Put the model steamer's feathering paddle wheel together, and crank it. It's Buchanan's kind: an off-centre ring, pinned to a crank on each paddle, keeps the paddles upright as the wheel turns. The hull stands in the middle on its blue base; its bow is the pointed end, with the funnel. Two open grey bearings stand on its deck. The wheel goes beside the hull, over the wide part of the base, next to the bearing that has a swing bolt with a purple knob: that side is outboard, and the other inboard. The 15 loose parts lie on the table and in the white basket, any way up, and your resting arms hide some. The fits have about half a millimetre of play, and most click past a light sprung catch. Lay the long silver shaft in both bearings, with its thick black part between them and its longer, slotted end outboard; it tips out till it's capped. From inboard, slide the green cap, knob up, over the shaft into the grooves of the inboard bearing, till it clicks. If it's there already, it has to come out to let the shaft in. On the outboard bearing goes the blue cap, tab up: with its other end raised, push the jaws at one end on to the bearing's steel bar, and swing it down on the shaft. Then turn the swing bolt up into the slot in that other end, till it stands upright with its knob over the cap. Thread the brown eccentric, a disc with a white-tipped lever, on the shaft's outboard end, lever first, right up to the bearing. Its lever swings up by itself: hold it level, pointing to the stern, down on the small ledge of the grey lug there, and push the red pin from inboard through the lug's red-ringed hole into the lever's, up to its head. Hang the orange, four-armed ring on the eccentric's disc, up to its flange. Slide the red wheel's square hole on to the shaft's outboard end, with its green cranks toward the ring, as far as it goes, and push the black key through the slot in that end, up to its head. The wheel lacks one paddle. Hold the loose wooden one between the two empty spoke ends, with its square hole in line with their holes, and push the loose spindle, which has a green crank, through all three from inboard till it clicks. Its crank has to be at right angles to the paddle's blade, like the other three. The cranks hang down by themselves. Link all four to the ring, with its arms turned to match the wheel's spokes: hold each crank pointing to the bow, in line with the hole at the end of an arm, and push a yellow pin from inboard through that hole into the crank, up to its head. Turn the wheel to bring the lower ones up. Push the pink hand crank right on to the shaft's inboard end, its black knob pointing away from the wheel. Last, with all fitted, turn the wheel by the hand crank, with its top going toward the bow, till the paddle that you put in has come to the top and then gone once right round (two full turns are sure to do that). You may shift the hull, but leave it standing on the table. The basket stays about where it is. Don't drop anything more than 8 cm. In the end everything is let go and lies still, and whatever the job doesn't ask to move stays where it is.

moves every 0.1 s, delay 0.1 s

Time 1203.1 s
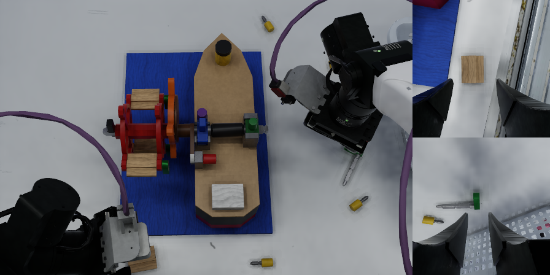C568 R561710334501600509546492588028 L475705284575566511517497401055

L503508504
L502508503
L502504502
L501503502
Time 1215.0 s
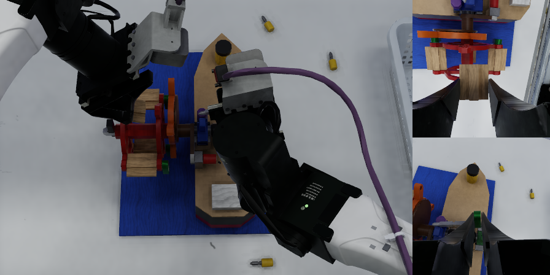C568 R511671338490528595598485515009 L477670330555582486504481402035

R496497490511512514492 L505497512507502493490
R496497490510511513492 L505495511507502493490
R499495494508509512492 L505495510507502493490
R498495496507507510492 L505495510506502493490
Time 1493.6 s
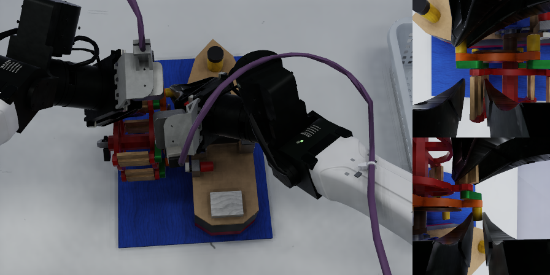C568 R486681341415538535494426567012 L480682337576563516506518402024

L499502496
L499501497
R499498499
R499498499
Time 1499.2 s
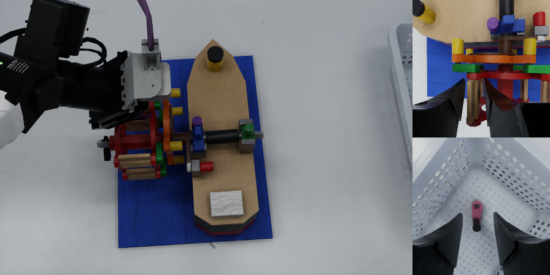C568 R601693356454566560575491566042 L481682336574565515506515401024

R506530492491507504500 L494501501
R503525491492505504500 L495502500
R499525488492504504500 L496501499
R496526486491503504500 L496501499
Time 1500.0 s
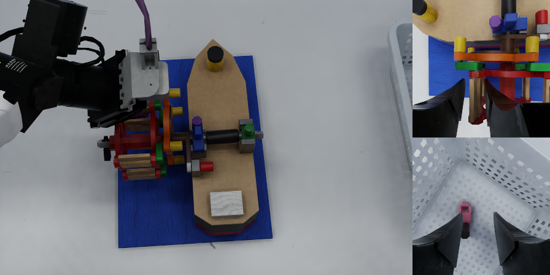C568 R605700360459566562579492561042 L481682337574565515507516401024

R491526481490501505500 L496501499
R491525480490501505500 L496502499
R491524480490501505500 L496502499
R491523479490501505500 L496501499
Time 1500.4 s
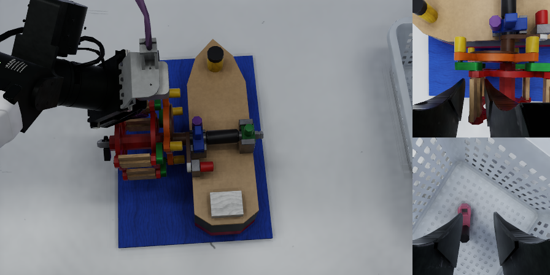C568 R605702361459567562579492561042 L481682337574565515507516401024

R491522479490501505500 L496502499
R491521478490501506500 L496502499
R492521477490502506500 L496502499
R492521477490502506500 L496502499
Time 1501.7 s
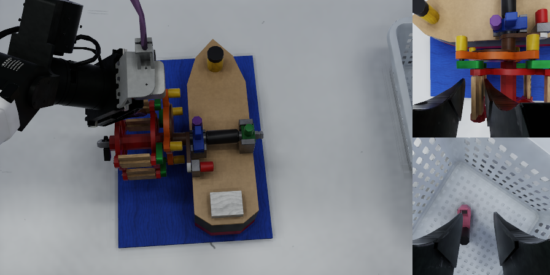C568 R604703361459567562579492561042 L480681337576564515505517402024

R493517479491501505500 L498503498
R495512483492501504500 L498503498
R497507489495501503500 L498503498
R499503493497501502500 L499503498
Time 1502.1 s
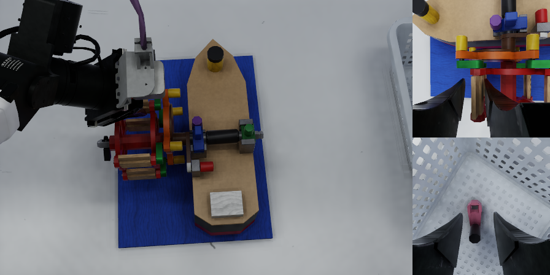C568 R602707358457569558579498561042 L480681337576564515505517402024

R500503494497501502500 L499503498
R500502495 L499503498
R500502495 L499503498
R500502495 L499503498
R501501496 L500502498
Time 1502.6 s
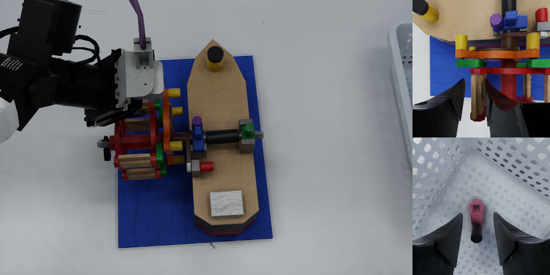C568 R602707357457569558579499561042 L480682337576564515506516402024

R501501496 L500502498
R501501496 L500502498
R501501496 L500502498
R501501496 L500502499
R501501496
R500501497
R500500498
hold
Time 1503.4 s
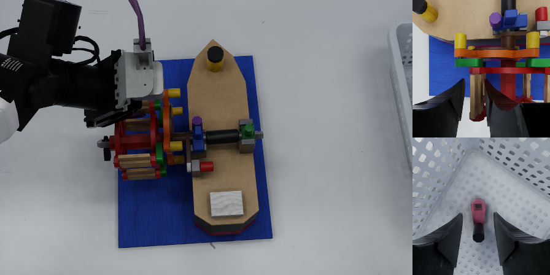C568 R602708356456570557580501561042 L480682337576564515506516401024

hold
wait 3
R500505502
R499509504501500499500
R499510504
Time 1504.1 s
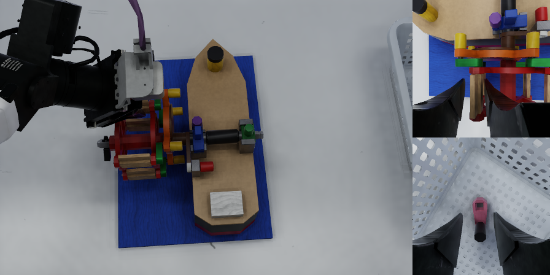C568 R602708356456570556580502561042 L480682337576564515506516401024

R498511505
R499510505502499498500
R499511506503499498500
R499509506503499498500
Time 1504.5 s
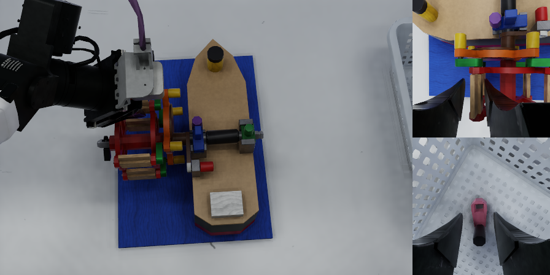C568 R602711356456570556580502560042 L480682337576564515506516401024

R498509506503499498500
R497508506502499498500
R497506506502499498500
R496506505
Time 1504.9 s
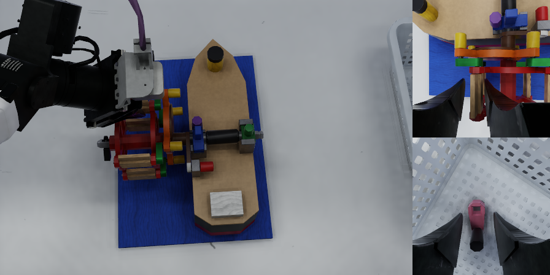C568 R602713357456570556580502560042 L480682337575564515506516401024

R496506505
R497505504
R497504503
R497503503
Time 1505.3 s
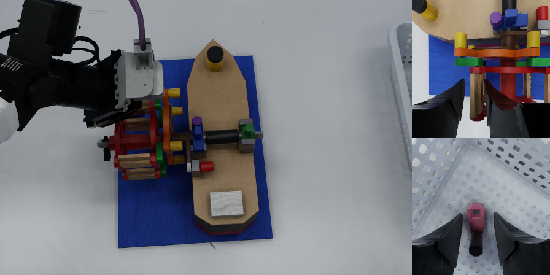C568 R602714358456570556580501560042 L480682337575564515506516401024

R497503503
R497502503
R497503502
R497502502
R497502502
R497502502
R497502502
R497502502
R497502502
R497502502
R498502502
R499500502
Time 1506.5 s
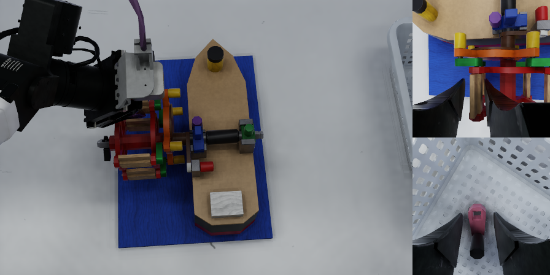C568 R601715358456570557579501561042 L480682337575564515506516401024

hold
hold
hold
R500500500500500500460
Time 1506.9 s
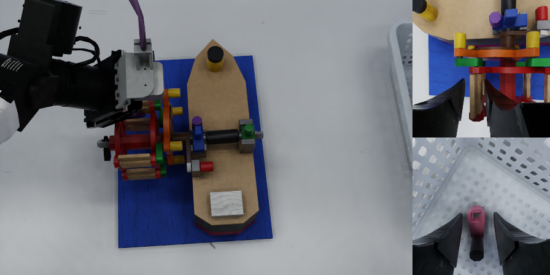C568 R601715358456570557579500561042 L480682337575564515506516401024

R500500500500500500460
R500500500500500500470
R500500500500500500479
R500500500500500500479
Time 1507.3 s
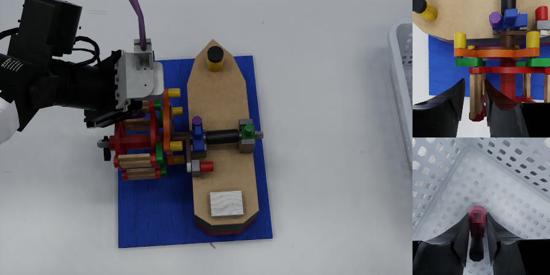C568 R601715358457570557579500561021 L480682337575564515506516401024

R500500500500500500479
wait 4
R499491500
R499482500
R500475499500501501490
R501467498499502502490
R500453499499504505490
R500441499499506507490
R499432501500508509490
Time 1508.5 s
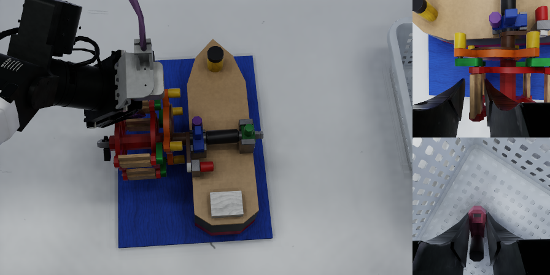C568 R600713357455571554580506559021 L480682337575564515506516401024

R496430499499509511490
R488433495497509515490
R482436491495510518490
R474437488493511521490
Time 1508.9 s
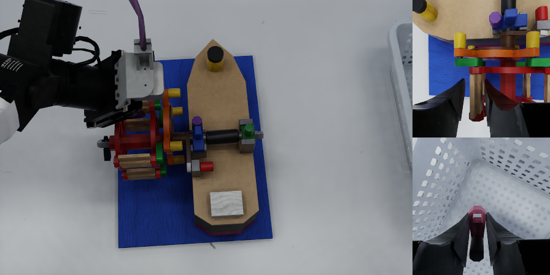C568 R599700357454570555584514552021 L480682337575564515506516401024

R469437486492512523490
R463438485492513524490
R457441484492513524490
R452445483492512524490
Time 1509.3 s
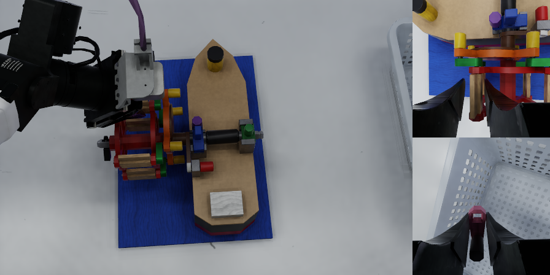C568 R593689354450567555586534538021 L480682337575564515506516401024

R450452481490511525490
R461465483492508520490
R462471482491508520490
R461474482490508520490
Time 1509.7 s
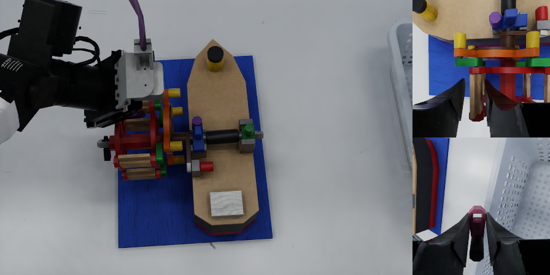C568 R580680351443562554581554523021 L480682337575564515506516401024

R467475485493506517490
R463471486494506517490
R462470486494507518490
R468474487496506515490
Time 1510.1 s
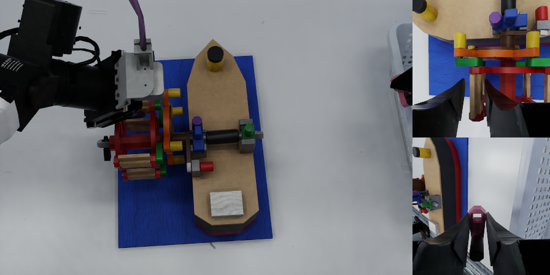C568 R571678346439560552574566511021 L480682337575564515506516401024

R464475486495506516490
R463475487494507517490
R470478490496505515490
R466478488494505516490
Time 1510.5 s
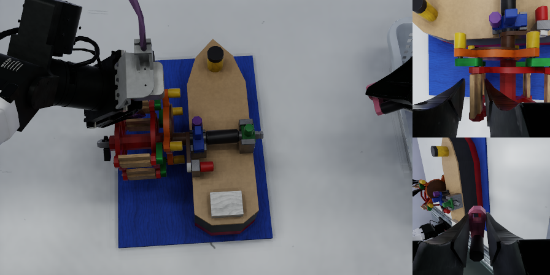C568 R560677342435557550565576498021 L480682337575564515506516401024

R464478489493506518490
R471481491495505514490
R467482489493505516490
R466481492493506517490
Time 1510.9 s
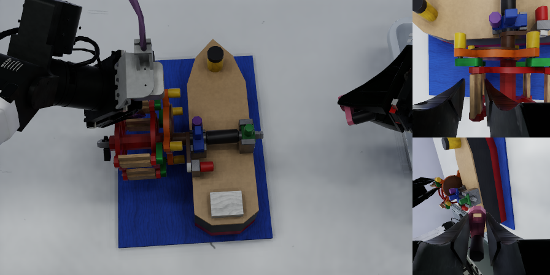C568 R550677338430554547554583485021 L480682337575564515506516401024

R461486489490506519490
R457487487488506520490
R462488491487507520490
R466489494487507519490
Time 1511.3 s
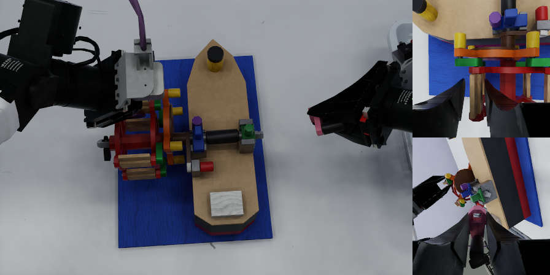C568 R537679332424549542537586466021 L480682337575564515506516401024

R473491498488507518490
R477492500489506518490
R483494502490505516490
R487497502490504515490
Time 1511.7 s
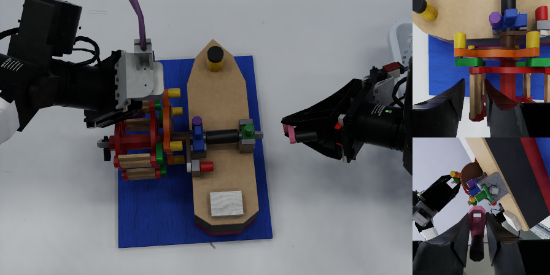C568 R530682330420545540523584452021 L480682337575564515506516401024

R490499503490502514490
R492502502490501513490
R493505501492500511490
R494507500494499510490
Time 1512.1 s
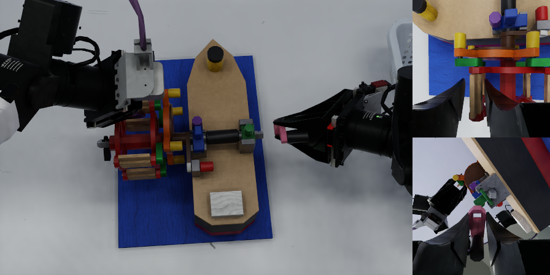C568 R527686331417541538510578439021 L480682337575564515506516401024

R496503500497499508490
R498502501500499506490
R500500502502499505490
R501501502503498504490
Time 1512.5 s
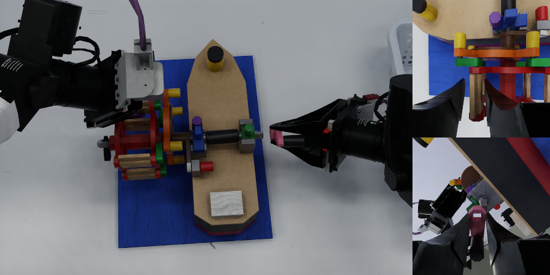C568 R527689330416539537506575434021 L480682337575564515506516401024

R502501502502498504490
R503501502503498503490
R503500501503498503490
R504501502504499502490
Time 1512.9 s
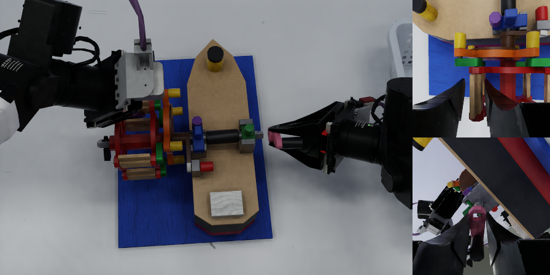C568 R526692330415538536506575434021 L480682337575564515506516401024

R504500502504499502490
R505500502504499502490
R504499503504499502490
R504497502503499502490
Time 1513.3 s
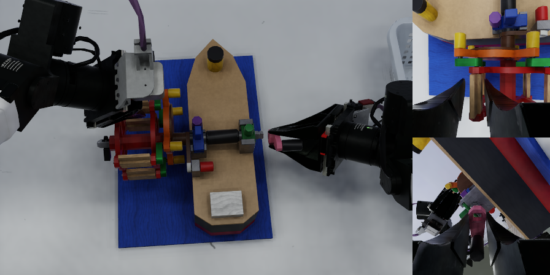C568 R527694330415538536505575434021 L480682337575564515506516401024

R503496502503499502490
R503495502503499502490
R503495502504499502490
R503495501503499502490
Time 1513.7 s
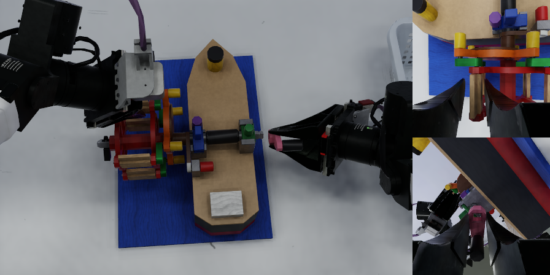C568 R527694330415538536505575434021 L480682337575564515506516401024

R503495501503499502490
R503495501503499502490
R503495502503499502490
R503495501503499502490
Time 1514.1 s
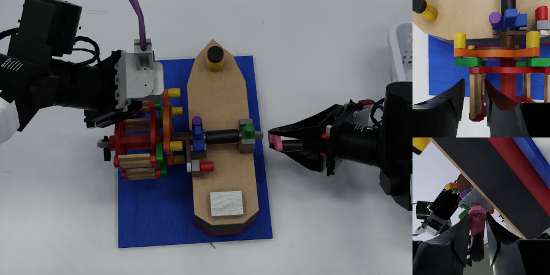C568 R527694330415537536505575434021 L480682337575564515506516401024

R503495502503499502490
R503495502502499502490
R503495502502499502490
R503495502502499501490
R502495503504498502490
R500494504505498502490
R499492504506498502490
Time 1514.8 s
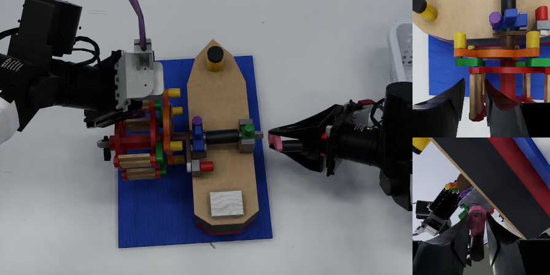C568 R527694330414537536505575434021 L480682337575564515506516401024

R497490504507498502490
R497489504506498502490
R498490503505498502490
R497491502504498502490
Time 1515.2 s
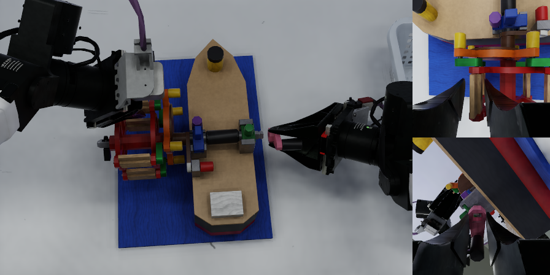C568 R527694331414536537505577436021 L480682337575564515506516401024

R496492502504498502490
R496492502504498502490
R498492502504499501490
R499493502503499501490
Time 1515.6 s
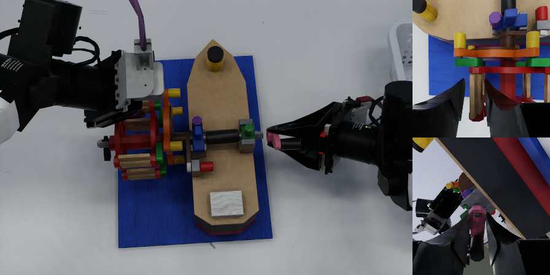C568 R526693331414536537505577437021 L480682337575564515506516401024

R499494502503499501490
R499494502503499501490
R499494502503499501490
R499494502503499501490
R499494502503499501490
R499494502503499501490
R499494502503499501490
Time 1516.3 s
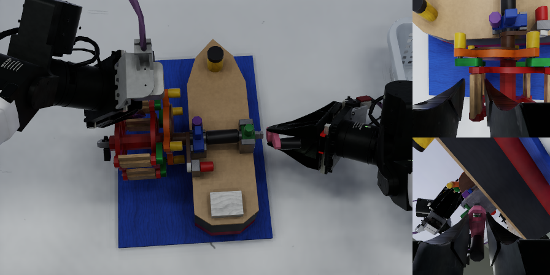C568 R526693331414535537505577437021 L480682337575564515506516401024

R499495502
R499495501
R499496501
R499496501
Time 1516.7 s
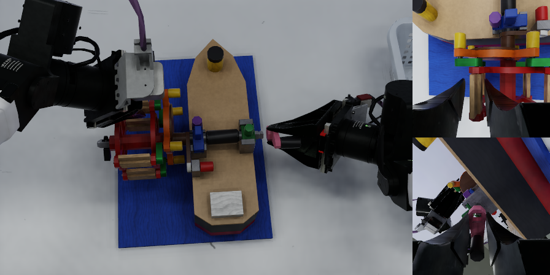C568 R526693331414535537504578438021 L480682337575564515506516401024

R499496501
R500496501
R499496500
R499497500
R500497501
R500497501
R500497501
R500497501
R499497500
R498497500502498500490
R497498500
R496498500501499500490
R496498501
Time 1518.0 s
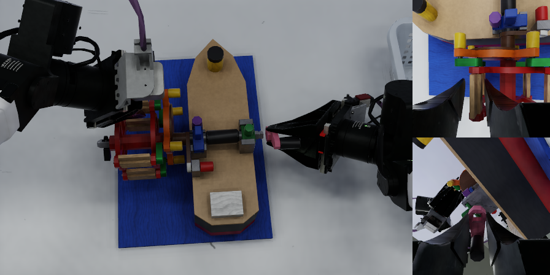C568 R525693331413534536505578438021 L480682337575564515506516401024

R496498501
R497498502500500500490
R497498503
R497499503
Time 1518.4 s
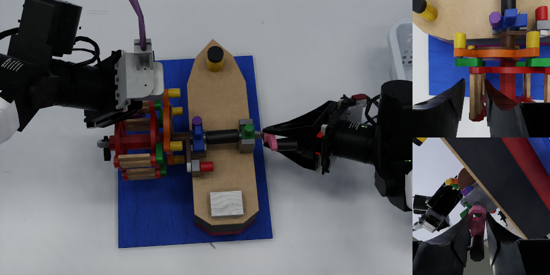C568 R524692330413534535505578438021 L480682337575564515506516401024

R496498503
R495499503
R494499503
R495499502
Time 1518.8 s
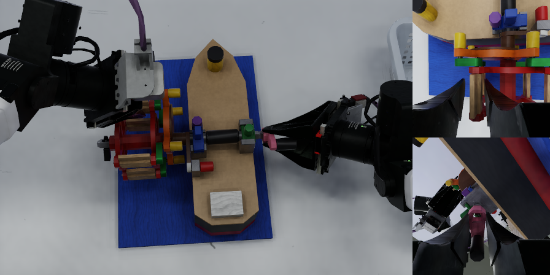C568 R524692331413534536505578438021 L480682337575564515506516401024

R496499502
R497498501
R497498501
R497498501
R497499501
R497498501
R497498501
R497498501
R497498501
R497499501
R498498501
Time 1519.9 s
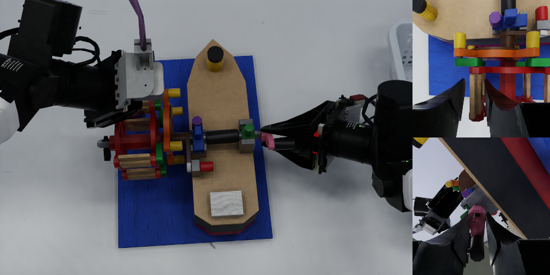C568 R523693331413534536505578437021 L480682337575564515506516401024

R498498501
R499498501
R499498501
R498498501
R497498501
R496498501
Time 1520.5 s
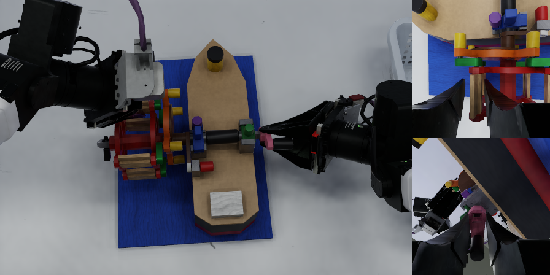C568 R523693331413535536505578438021 L480682337575564515506516401024

R495498501500500500490
R495498501
R495498501
R495498501
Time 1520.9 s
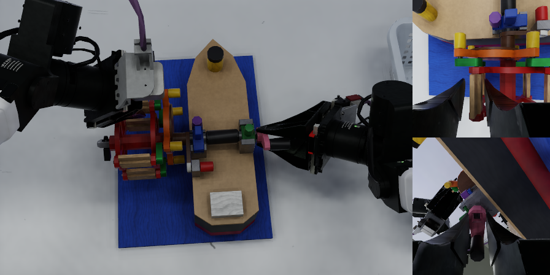C568 R521693331413535536505578437021 L480682337575564515506516401024

R496498501
R496498501
R496498501
R496498501500499501490
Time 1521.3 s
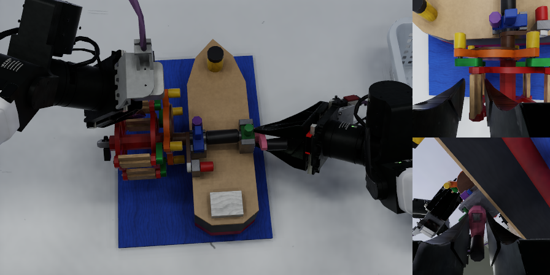C568 R521693331414535536505577437021 L480682337575564515506516401024

R495498501
R495498501
R495498501
R495497501
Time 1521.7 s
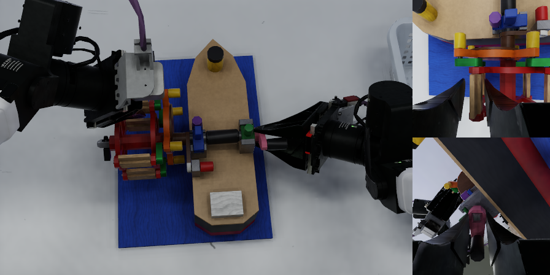C568 R521693331413535536505577436021 L480682337575564515506516401024

R495497501
R495498501
R495498501
R495497501
R495498501
R495498501
R495498501
R495498501
R495498501
R495498501
R495498501
R495498501
R498499500501500500517
R500500499500500500517
R500500499500500500516
R500502498
R502500496
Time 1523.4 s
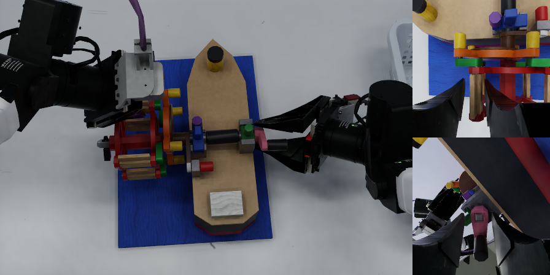C568 R521692331413534537504578437037 L480682337575564515506516401024

R505498494
R507492487
R509487480
R509481473
R509481469
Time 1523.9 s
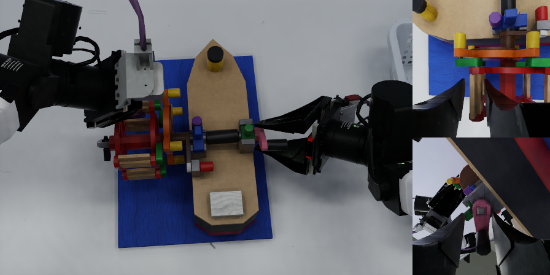C568 R521688328413533536504579438037 L480682337575564515506516401024

R509488473503496495500
R510493481509494491500
R510496486514491487500
R509494489519489485500
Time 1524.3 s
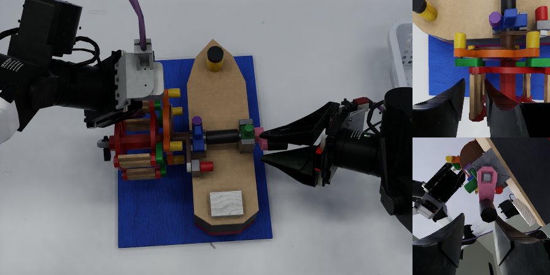C568 R522683322413534534509581442037 L480682337575564515506516401024

R510489492523488485500
R510489491524487485500
R510492491523487485500
R510494491523486485500
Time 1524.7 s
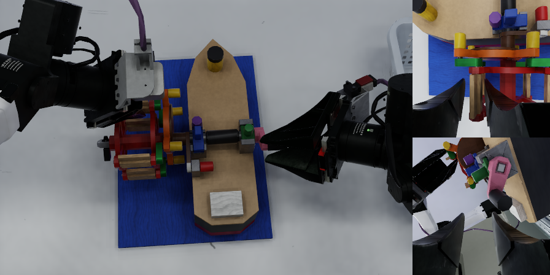C568 R522679321413538532525589461037 L480682337575564515506516401024

R510494492523486486500
R510494493524485486500
R510494494524485486500
R510495495524485486500
